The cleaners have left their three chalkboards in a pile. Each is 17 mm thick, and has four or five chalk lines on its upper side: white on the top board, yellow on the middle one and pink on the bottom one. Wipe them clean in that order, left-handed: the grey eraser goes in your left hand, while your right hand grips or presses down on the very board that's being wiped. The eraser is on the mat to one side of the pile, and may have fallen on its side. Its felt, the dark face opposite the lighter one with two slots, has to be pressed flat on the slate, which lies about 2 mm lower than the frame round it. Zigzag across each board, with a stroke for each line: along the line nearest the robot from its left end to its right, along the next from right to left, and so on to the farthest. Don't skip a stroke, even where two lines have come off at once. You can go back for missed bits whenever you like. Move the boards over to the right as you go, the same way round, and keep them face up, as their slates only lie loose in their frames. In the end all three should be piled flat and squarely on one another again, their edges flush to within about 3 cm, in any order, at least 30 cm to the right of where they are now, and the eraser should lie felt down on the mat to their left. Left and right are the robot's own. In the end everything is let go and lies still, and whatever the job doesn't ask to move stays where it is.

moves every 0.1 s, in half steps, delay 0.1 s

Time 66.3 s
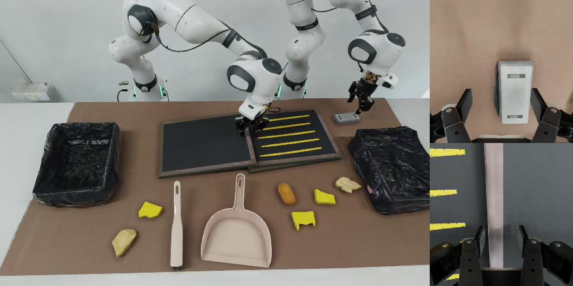C553 R532707417488599499401488491044e445607481 L660710458500600500514500401076e590587537

R496500499 L496498497
R496498499 L496498497
R496498499 L496498497
L496498497
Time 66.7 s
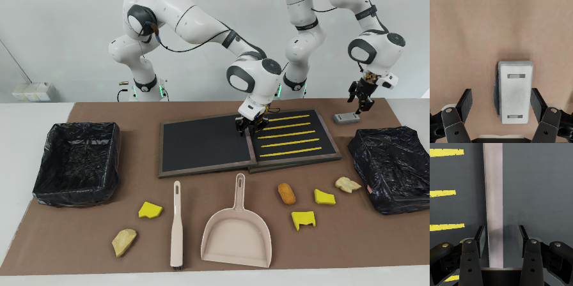C553 R532707417488599500401488491044e444607481 L660710458500600500514500401076e590587537

L496498497
L496498497
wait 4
R499502504
R501508506
R501514506
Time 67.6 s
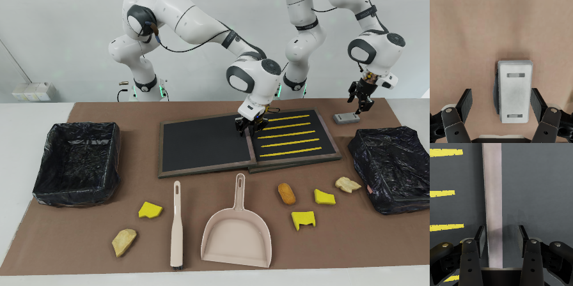C553 R532707417488599500401488491044e444607481 L660710458500600500514500401076e590587537

R501518504
R502518502
R502518500
R504518499
